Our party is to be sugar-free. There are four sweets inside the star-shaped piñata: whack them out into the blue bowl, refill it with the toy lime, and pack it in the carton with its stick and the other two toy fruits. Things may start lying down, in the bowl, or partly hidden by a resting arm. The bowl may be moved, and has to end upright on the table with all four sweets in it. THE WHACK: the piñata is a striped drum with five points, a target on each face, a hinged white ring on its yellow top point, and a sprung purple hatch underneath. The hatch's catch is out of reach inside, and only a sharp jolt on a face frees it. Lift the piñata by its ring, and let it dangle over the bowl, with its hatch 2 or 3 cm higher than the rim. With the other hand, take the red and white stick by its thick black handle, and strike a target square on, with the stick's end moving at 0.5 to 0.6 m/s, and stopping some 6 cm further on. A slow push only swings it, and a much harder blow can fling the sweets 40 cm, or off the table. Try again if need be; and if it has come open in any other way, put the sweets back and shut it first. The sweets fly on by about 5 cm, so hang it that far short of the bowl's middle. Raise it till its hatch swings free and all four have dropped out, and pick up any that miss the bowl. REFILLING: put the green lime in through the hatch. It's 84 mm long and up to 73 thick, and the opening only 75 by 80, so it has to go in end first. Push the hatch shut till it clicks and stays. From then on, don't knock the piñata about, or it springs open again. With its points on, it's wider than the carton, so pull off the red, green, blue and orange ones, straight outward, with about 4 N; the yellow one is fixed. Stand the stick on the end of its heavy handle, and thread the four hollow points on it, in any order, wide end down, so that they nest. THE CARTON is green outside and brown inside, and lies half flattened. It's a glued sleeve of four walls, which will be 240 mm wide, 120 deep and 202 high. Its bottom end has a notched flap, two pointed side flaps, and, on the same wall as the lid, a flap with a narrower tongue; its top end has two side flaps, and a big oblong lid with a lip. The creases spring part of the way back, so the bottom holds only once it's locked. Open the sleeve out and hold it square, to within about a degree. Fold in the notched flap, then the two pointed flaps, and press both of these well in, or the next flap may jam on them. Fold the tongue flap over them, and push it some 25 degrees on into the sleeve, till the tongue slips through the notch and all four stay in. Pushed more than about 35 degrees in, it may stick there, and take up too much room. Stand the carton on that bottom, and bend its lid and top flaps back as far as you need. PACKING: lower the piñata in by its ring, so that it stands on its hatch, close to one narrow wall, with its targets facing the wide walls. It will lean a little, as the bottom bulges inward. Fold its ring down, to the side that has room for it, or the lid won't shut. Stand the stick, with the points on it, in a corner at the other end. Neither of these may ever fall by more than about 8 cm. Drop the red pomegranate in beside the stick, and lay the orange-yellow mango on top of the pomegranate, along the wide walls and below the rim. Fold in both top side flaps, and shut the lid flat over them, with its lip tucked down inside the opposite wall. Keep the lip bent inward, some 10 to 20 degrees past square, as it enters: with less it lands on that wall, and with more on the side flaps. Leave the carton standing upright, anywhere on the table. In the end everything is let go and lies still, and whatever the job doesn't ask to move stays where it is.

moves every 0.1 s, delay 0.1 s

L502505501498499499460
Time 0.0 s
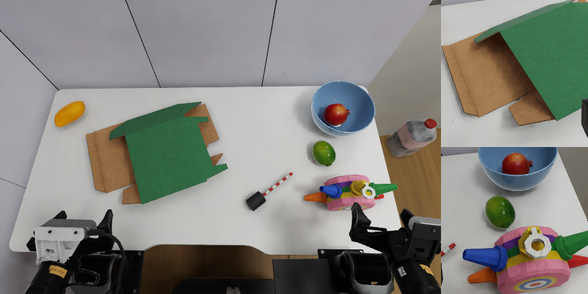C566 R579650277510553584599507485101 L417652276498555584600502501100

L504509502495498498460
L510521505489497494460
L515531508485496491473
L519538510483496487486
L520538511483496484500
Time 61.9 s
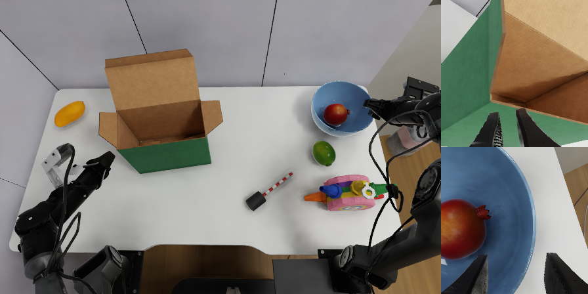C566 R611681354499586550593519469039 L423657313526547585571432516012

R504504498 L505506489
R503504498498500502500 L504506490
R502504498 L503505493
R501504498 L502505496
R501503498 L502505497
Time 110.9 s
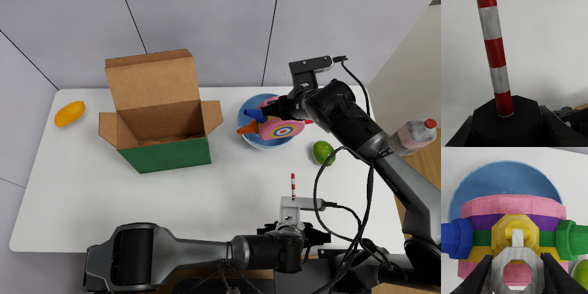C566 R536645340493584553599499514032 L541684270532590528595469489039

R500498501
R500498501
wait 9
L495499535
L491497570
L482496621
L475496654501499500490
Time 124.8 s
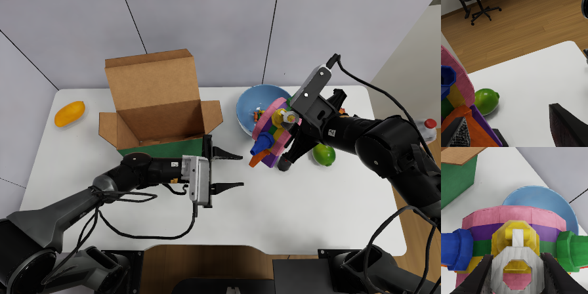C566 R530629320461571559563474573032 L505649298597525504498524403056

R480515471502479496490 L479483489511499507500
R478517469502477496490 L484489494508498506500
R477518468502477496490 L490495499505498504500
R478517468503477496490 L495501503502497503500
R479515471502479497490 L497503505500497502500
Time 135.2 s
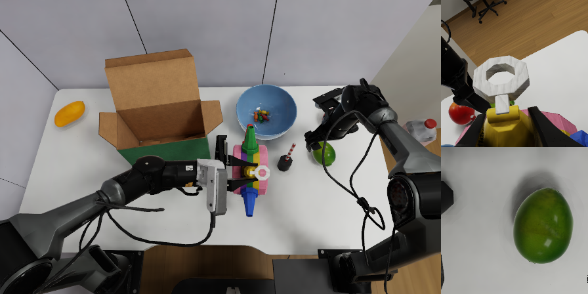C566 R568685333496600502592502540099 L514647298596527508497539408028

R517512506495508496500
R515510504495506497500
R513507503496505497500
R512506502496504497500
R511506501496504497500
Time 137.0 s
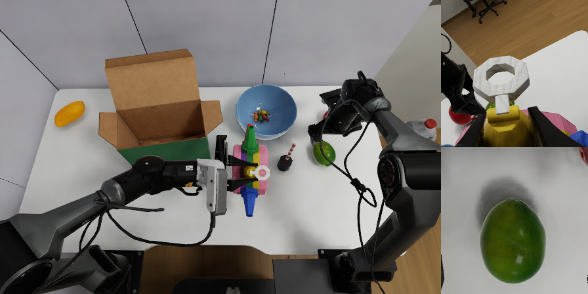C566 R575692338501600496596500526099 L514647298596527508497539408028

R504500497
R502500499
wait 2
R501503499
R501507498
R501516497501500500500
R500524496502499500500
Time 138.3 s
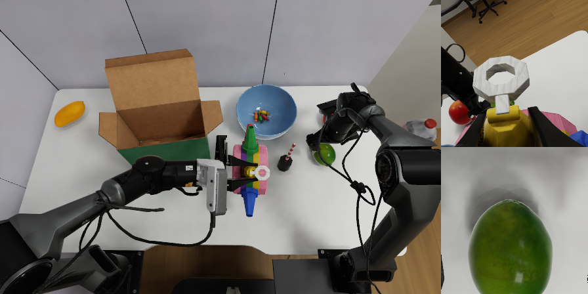C566 R576702336502600495596499527099 L514647297596527508497539408028

R500514497
R500513497498499500500
R500512498
R500511497498499500500
R500511497497499500500
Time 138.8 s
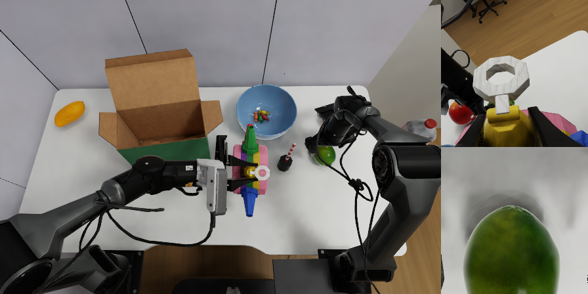C566 R576706335502600493596500527099 L514647297596527508497539408028

R500510497
R500506499
R500503501
hold
hold
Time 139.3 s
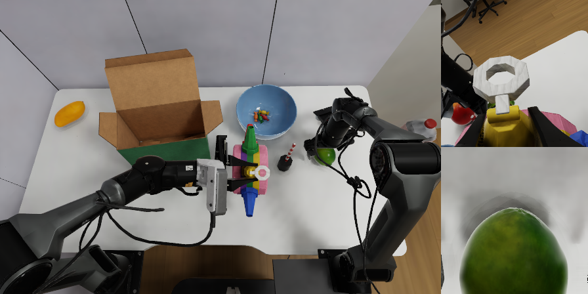C566 R576709334502599490596501527099 L514647297596527508497539408028

R500501501501499500494
R500501501501499500494
R500500501500499500488
R500500501500499500488
R500500500500499500488
R500500501501499500488
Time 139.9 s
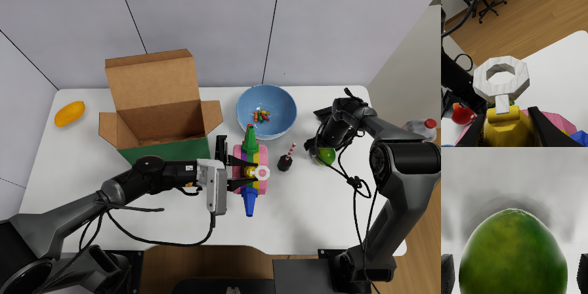C566 R576709334502599490596501527082 L514647297596527508497539408028

R500500502501499500488
R500500502501499500488
R500500501501499500488
R500500501501499500488
R499500501501499500494
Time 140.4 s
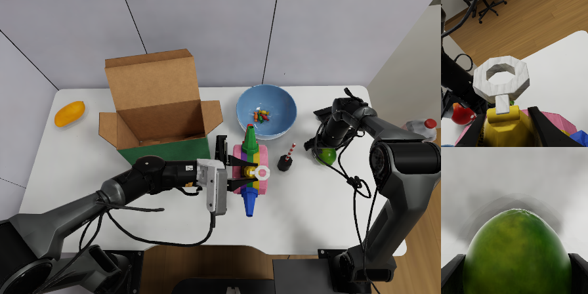C566 R576709334502599490596500527066 L514647297596527508497539408028

R499500500500500500494 L499501501497499499490
R500500500500500500494 L499502502494498498490
R500500500501499500504 L498504505488494496490
L497507508482491495490
L496511511478489494490
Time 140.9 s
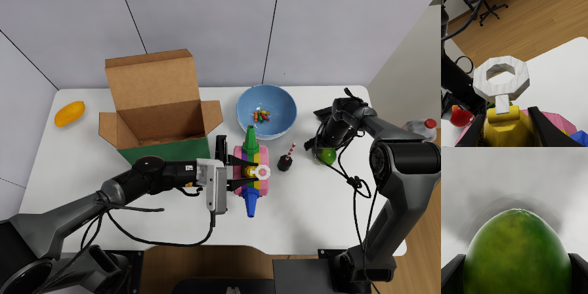C566 R576709334502599490596500527066 L514646298596525509500534406028

L495514512476488494490
L495515512475487494490
L494515513475487494490
L494515513475487493490
L494515513475487493490
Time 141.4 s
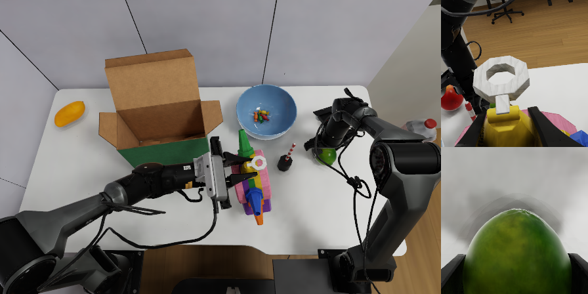C566 R576709334502600490596500528066 L513648301596520517516505401028

L494515513475487492490
L495515513475487492490
L495515512476487492490
L495515511476487492490
L495515510476487491490
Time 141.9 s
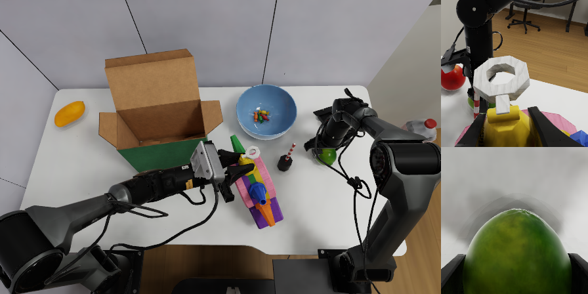C566 R576709334502600491596500528066 L511652306594516529532473409028

L495515510476487491490
L495515510477487491490
L495516511477487491490
L494516511477487490490
L494516511478487490490
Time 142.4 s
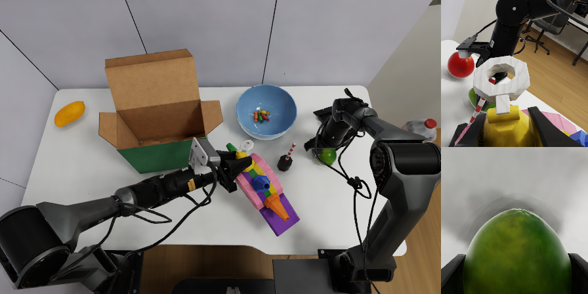C566 R576709334502600491596500528066 L510655310590515541542444428028

L494516511478486490490
L494516511478486490490
L494517511479486489490
L493517511479486489490
R499495500 L493517511480485489490
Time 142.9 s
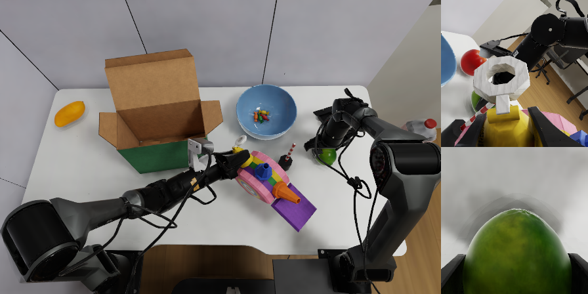C566 R576709334502600491596500528066 L509659315583515553543421455028

R499490500 L493517512480485489490
R503478502501503499500 L493517512481485489490
R506466505503505499500 L493517513481485488490
R513459511507510498500 L494515512482485488490
R519457516510514497500 L495513513483485487490
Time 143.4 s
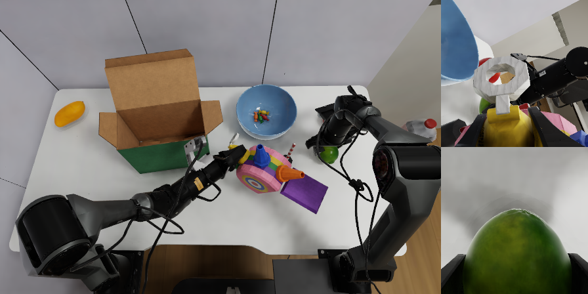C566 R577704335503600493596499527066 L507664319574518565535408486028

R518467513509513497500 L496509510488488490490
R520469514509514497500 L496508510489488491490
R522467515510516496500 L497509510489488490490
R519470514510514497500 L497508509491490492490
R520467514511515497500 L497509509490489491490
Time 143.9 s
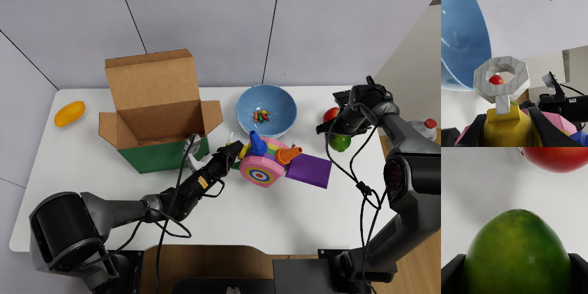C566 R584692341508600506599492509066 L506667323565521573523403507028

R521464515512516497500 L497510510490488490490
R519467514511514498500 L498509509491489491490
R518463512512514498500 L497509509491488490490
R517459511513514498500 L498509510490487489490
R514462509512513498500 L498509508492489490490
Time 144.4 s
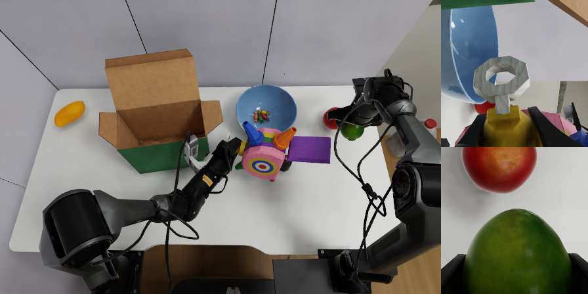C566 R591681345514597518599488491066 L505670326556523580508403522028

R510458506514513499500 L499508508492489490490
R507454503515513499500 L501508507492489490490
R506455502515512499500 L502507506492489490490
R501454499515510500500 L503506505492490489490
R496454496516509500500 L504505504493490489490
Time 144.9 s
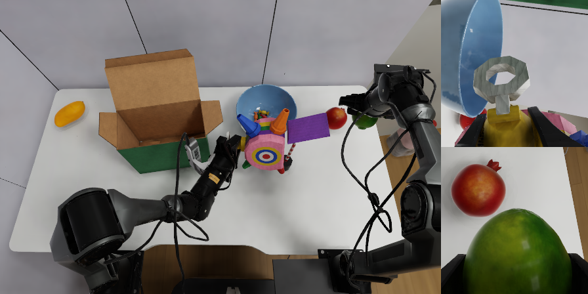C566 R595665347520593532596489473066 L506671329546525585490406533028

R492454493516509501500 L505505502493490488490
R488455490516508502500 L506503501493490488490
R486456488516507503500 L506502500493490488490
R484457487516506503500 L506501499494491488490
R489469491512504503500 L504502499496493492490
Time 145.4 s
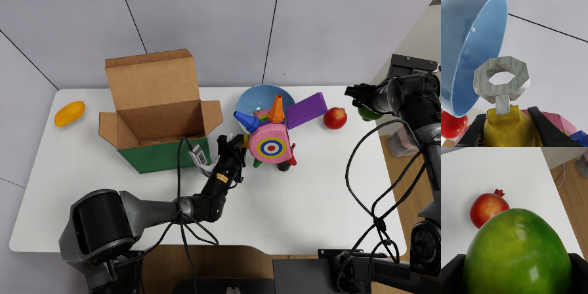C566 R591648343523584548592496462066 L509671330539526588469413539028

R488469491512503504500 L503502499495493491490
R484467490513502504500 L504501499495493490490
R480461488515503505500 L505500499494492488490
R485470491512503504500 L504501499496494491490
R482472493512501506500 L504502498495493491490
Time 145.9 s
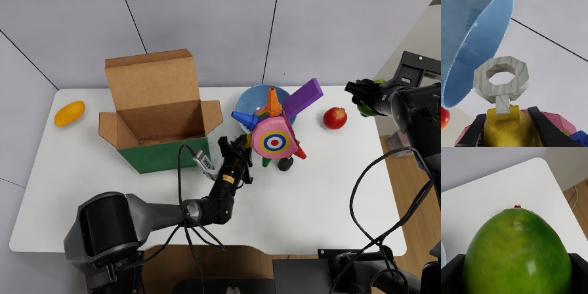C566 R584635339521576561591508459066 L511670329535527590453422541028

R477471494512499507500 L504501498495493490490
R471467494513498508500 L505501498494492489490
R479474496510499506500 L503501499496494492490
R475478501508499506500 L503502498495494492490
R469479505508498507500 L503502498495493491490
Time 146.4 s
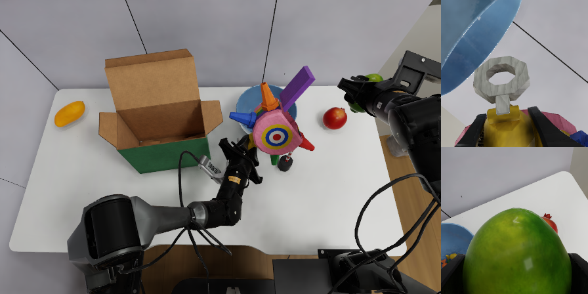C566 R575627337515569571590520462066 L514669329530528591439432541028

R461477508509497509500 L505502497494492489490
R473482507506498507500 L503503498496494493490
R472487510505498506500 L504502497494493490490
R468490513504498506500 L506501496492491487490
R473492511503498506500 L510499494491490483490
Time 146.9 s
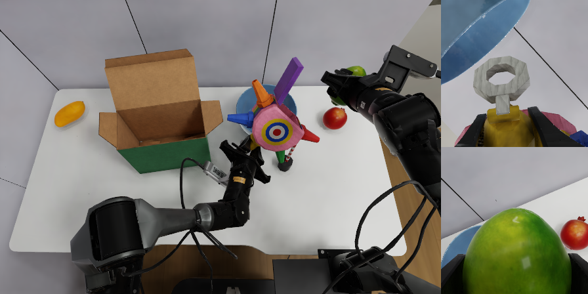C566 R562622339506565576590529468066 L516668328526531592426445539028

R483492508502499504500 L512498493491490482490
R493493505 L519494489493494485490
R497493504 L524491486496498488490
R498495503 L520494489498500493490
R498495503 L518495489500502496490
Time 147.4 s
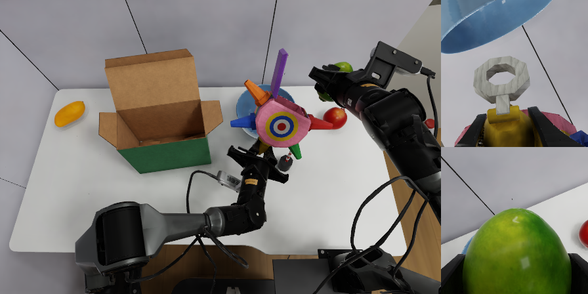C566 R557621340503564577590532469066 L523664324524534591412468535028

R498495503 L516496491500503497490
R498495502 L516496491501503497490
R498495502 L516497492501503498490
R498495502 L514498493501502498490
R498495503 L510499495
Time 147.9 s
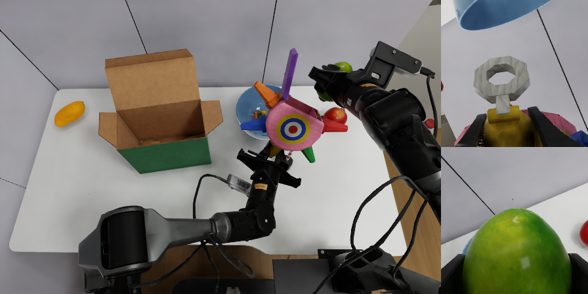C566 R557621340503564577589533469066 L529660320529532590411473538028

R499495503 L508499496500502500490
R499496502 L508500496500502500490
R499497502 L508501496
R499497501 L509501495501502500490
R499497501 L508502495
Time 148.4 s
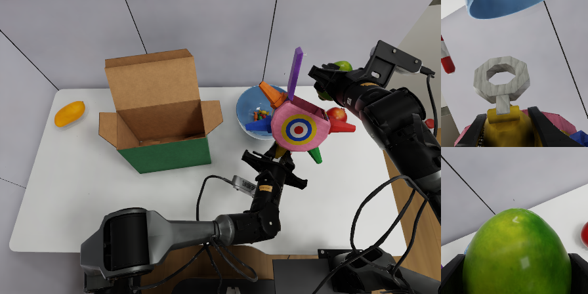C566 R557621341503563577589533470066 L532658319531530590411476539028

R500497502 L505503497
R500497502 L503503499
R500497502 L502503500
R499497501 L502503500
R500497501 L502503500
R500497502 L502504499
R500497502 L501504500
R500497501 L501504500
R500497501 L502504499
R500497502 L502504499
R500497502 L501504499
R500497501 L501504500
R499497501 L501504500
R497498500 L501504500
R495500499501500500500 L501504500
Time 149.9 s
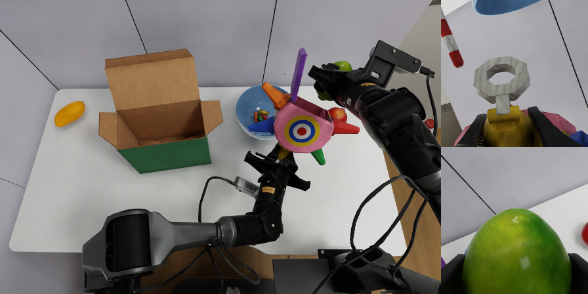C566 R556621341503563577589533470066 L534658318532530590411476539028

R490504497501499499500 L501504500
R487508495501499498500 L501504500
R488511493 L501503499
R490511493
R493509492
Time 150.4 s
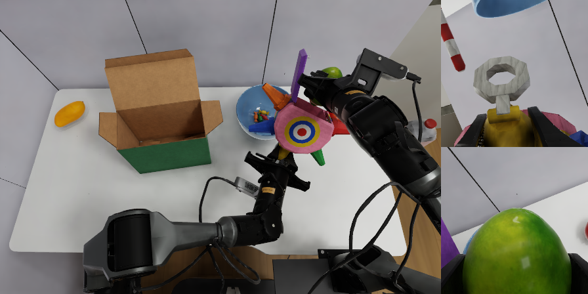C566 R552623339503563577590531471066 L534659318531530590411476539028

R494507493
R496504494
R497503495
R497503495
R497503495
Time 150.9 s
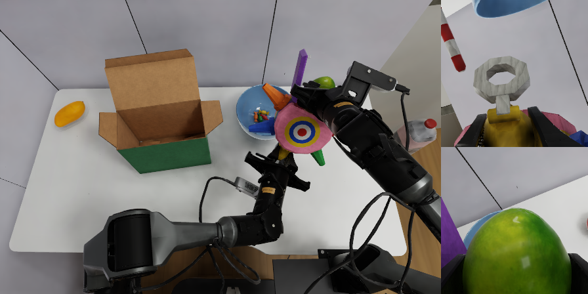C566 R549628337503563578591531471066 L534659318531530590411476539028

R498502496
R498501496
R498502496
R498501497
R499499498
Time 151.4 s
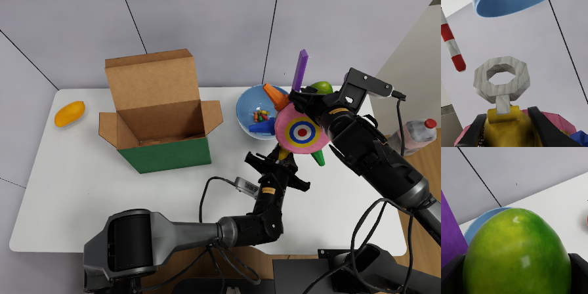C566 R549630335504563578590531470066 L534659318532530590411475539028

R499498499
R499498499
R499497499
R499497499
R499498499
R499497499
R499497499
R499497500
R499497499
R499497499
R499498499
R499497500501499501514
R499497500501499501512
R499497500501499501507
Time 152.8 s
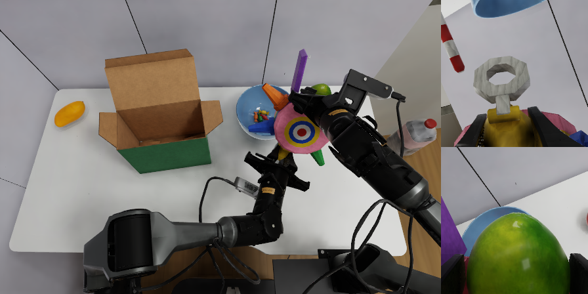C566 R549630335504563578590531470073 L534659318531530590411475538028

R498497499 L503500498
R498497499 L503500499
R498498500 L503500499
R498498500 L503500498
R498498500 L503500498
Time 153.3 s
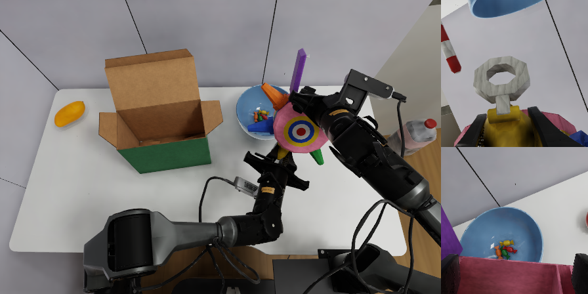C566 R549630335504563578590531470077 L533659319530529591411475538028

R497497500 L503500499
R497498500 L503500499
R497498500 L503500499
R497498500 L503500498
R498498500 L503500498
R497498500 L503500498
R497498500 L502500499
R499493498501499501494 L503500499
R500488497501499501494 L502501499
R494477496502496501488 L502500499
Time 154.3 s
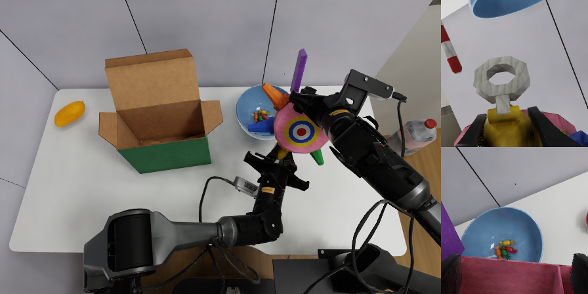C566 R549630335504562578590531471073 L534659318531530590411474539028

R488467496502494503488
R474459500503490504488
R461456504504486505488
R452459509505483505488
R445461511506481506488
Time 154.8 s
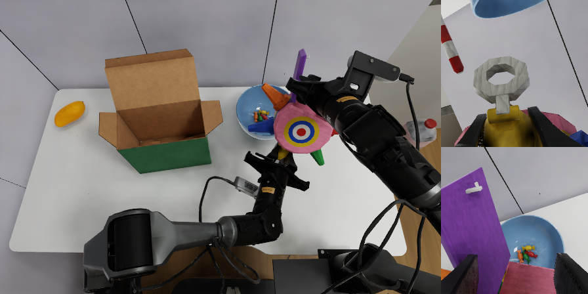C566 R542616335494559581592535481050 L533659319530529591411476538028

R450467509505484506488 L503501497500503502490
R459474507504487505488 L505501496499503501490
R478486504502493503488
R484488502503495503488 L501502498
R487490500503496503488 L503504496500502502490
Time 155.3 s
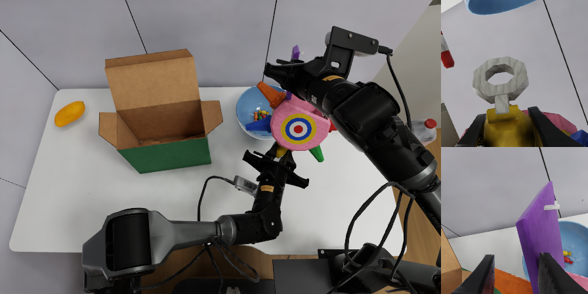C566 R530608339481556581593537496029 L533657319530529591410477537028

R487490500503496504488 L504505496500503503490
R487490500503496504488 L505506496499503503490
R487490500503496504490 L506506495499504504490
R487490500503496504492 L506507495499504504490
R487490500503496504494 L507507494499505505490
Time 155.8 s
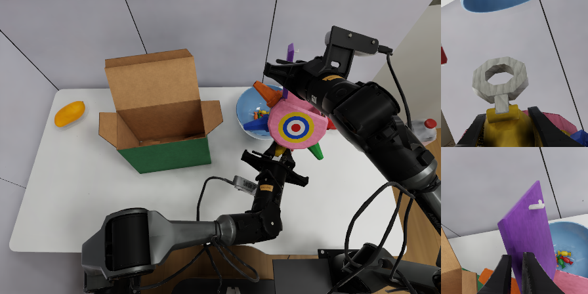C566 R530608339481556581593537496008 L532657320529528592409479535028

R488491500502497504495 L507508494500505505490
R489492500502498505495 L508508494500505505490
R493496500501499503500 L507508493499505504490
R506506501498502498500 L498502501
R511510502496504496500 L492498506500495497490
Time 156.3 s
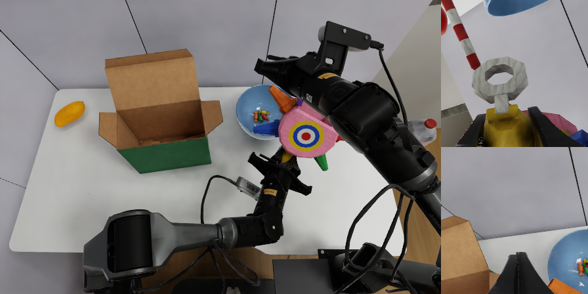C566 R523603338472550582590544505000 L536660316535531588415473544028

R512510502496504496504 L491497508500494496490
R512511501496504496500 L490497508500494496490
R512512501496504496500 L490497508500494496490
R513512501496504496500 L490497508500494496490
R515515504496505495500 L491497507500494496490
R518518506496505495500 L491497507500494496490
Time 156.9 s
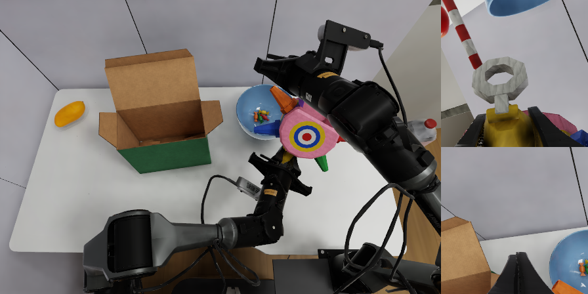C566 R523603339471549582590544505000 L536660316536531588415472544028

R524526511495506494500 L491498507500495496490
R530534516495508493500 L492498507499495496490
R535539518495509492500 L492498506499495496490
R536539518495509492500 L492498506500495497490
R540533512495508493500 L492498507500496497490
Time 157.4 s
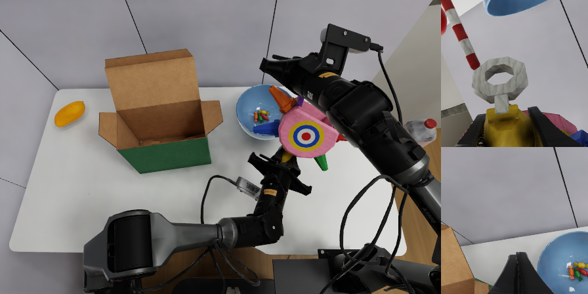C566 R528610344476551583591542500000 L536659316535531588414472544028

R543528506495506494500 L492498506500496497490
R547521497495505494500 L492498506499495497490
R549515490496503495500 L492498506499495497490
R549514483496503496500 L492498507499495496490
R548517480495502496500 L493498506499495496490
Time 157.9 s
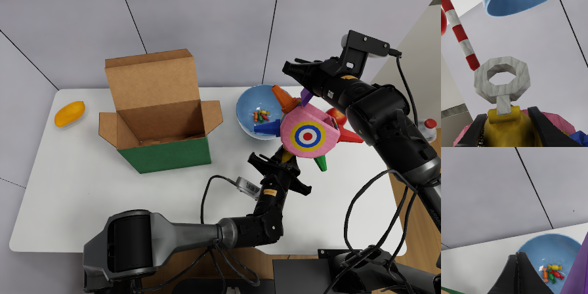C566 R541615346480552583591540496000 L536660316535531588414472544028

R543524477495502496500 L493498506499495496490
R538529474495501496500 L493498507500495496490
R531534472495501497500 L493498506499495496490
R526537471495501497500 L492498507499495496490
R519538473495501497500 L492497507500495496490
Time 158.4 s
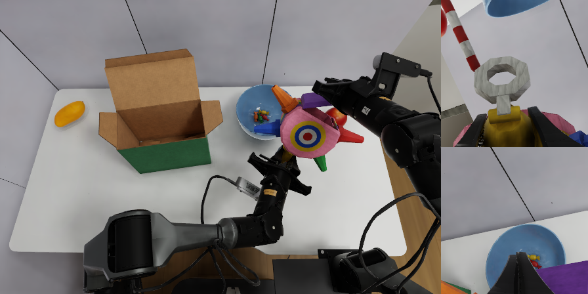C566 R554621337480553583591540496000 L536660316535531588414472544028

R515537474495501497500 L493497506499495496490
R511533479495502497500 L492497506499495496490
R508529482495502497500 L492497506500496496490
R506525485495502497500 L492497507500495496490
R505524486496502497500 L492497507499495496490
